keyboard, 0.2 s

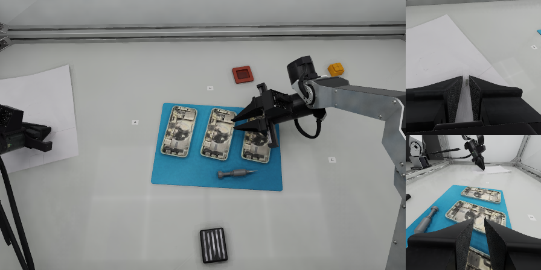R 88 592 301, -86 51 -5, -8 -5 100, 21. L -417 617 297, 21 77 60, 94 0 -33, 14. Camera 636, 0 91 41, 100 0 0

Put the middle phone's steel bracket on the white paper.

R> x1 L> r4 w1
